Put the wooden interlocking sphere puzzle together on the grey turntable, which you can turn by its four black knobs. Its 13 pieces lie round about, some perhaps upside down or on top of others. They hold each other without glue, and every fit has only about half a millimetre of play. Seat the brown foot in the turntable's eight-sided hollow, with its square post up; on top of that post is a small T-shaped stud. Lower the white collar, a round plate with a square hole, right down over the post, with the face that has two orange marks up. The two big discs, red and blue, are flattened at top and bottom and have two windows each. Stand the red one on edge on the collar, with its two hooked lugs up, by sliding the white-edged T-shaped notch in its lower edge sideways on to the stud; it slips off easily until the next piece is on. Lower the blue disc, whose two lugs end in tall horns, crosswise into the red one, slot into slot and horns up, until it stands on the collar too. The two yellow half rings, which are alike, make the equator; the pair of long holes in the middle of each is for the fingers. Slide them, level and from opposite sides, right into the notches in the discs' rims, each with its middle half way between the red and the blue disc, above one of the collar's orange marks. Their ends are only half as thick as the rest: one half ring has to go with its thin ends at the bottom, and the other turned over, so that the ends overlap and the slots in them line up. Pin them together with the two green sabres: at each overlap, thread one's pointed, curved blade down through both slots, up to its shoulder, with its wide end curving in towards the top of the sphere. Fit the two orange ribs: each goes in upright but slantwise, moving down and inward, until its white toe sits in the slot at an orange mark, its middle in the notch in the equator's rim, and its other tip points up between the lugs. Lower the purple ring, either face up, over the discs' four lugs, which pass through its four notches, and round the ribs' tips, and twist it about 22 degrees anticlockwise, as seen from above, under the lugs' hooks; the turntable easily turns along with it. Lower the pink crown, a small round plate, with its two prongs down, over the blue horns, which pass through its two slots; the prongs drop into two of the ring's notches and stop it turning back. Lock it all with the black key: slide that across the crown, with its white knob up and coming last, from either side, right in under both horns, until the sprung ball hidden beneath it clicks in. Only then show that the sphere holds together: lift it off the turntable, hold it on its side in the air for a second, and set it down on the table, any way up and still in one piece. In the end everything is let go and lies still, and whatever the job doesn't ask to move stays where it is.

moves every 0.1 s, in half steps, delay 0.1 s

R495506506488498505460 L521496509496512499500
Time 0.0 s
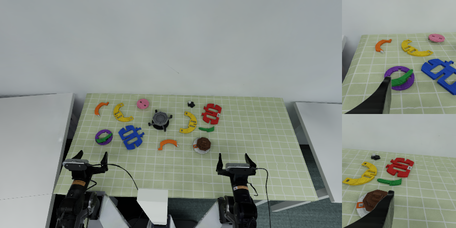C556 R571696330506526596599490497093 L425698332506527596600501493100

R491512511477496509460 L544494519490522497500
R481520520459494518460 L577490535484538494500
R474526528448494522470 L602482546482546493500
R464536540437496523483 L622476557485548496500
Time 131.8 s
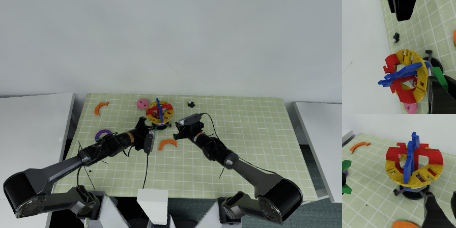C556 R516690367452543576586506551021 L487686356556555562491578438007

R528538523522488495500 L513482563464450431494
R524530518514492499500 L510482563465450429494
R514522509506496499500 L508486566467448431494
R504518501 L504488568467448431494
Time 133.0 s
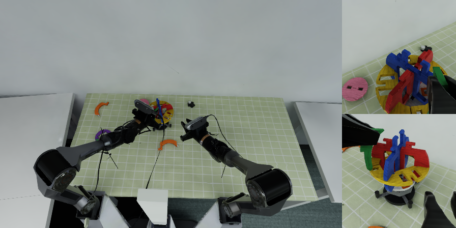C556 R521695370448535578583499556021 L489689381546542578585503448007

L487500515502494494494
L491498511505496497494
L494500508
L492500506
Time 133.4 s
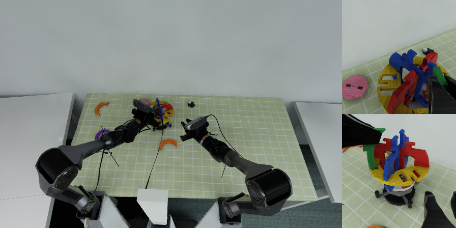C556 R521695370448535578583499556021 L489688383546540579586501449007

L492502504
L492504504
L493504505
L495502503
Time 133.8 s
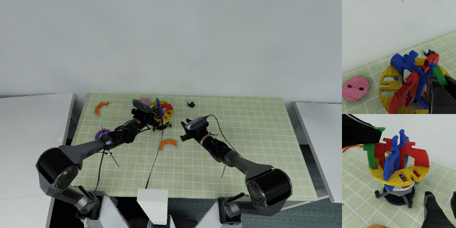C556 R521696370448535578583499556021 L488689383546539580587501450007

hold
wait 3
L500500503
L501502508502498501494
L502502507
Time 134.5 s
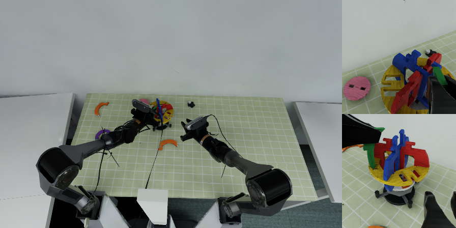C556 R521696370448535578583499556021 L488689383545539580587501451007

L501498506
L502494504
L503494503
L503494503
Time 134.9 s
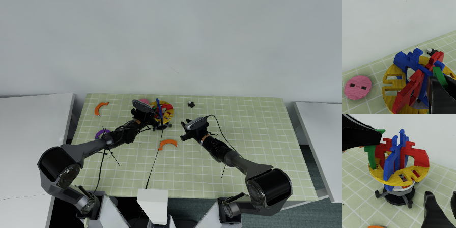C556 R521696370448535578583499556021 L487690384544539581587502451007

L503494503
L503494503
L503494503
L502494501
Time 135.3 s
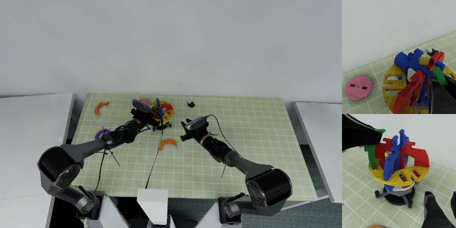C556 R521696370448535578583499556021 L487689384544539581587502451007

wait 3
L500502500
L502504501
L503506500
L503508500
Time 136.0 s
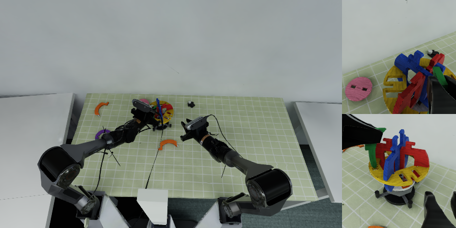C556 R521696370448535578583499556021 L487689384544539581587502451007

L503508500
L501508498
L503510497
L503512497
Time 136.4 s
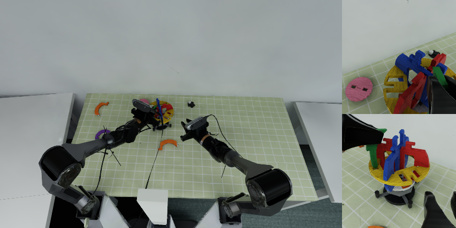C556 R521696370448535578583499556021 L488690385544538581588502452007

L503512497
L502510494
L502510494
L502508494
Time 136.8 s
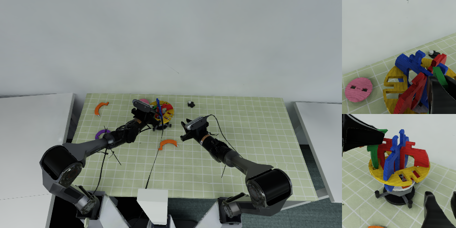C556 R521696370448535578583499556021 L488690385544538582588502452007

L502508494
L502508494
L501508496
L500506497
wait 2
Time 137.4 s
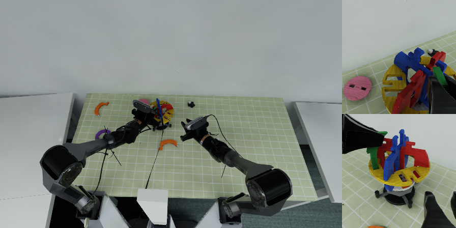C556 R521696370448535578583499556021 L488691384544539581587502451007

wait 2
L500506500501500498494
L500512500503502497494
L499516502
L496514502
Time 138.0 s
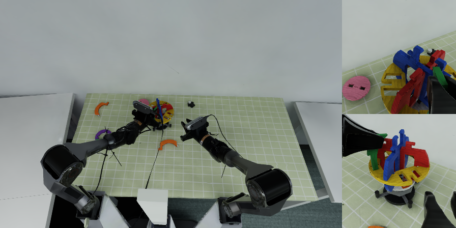C556 R521696370448535578583499556021 L488693384546537581587502450007

L496516502504500498494
L493518502
L493524502504500498494
L495526503
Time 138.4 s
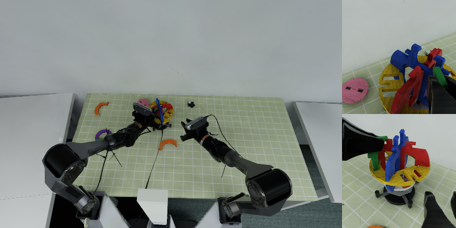C556 R521696370448535578583499556021 L489693384547532582586502450007

L493530502501500498494
L492536501501498498494
L491540498501498498494
L491542498
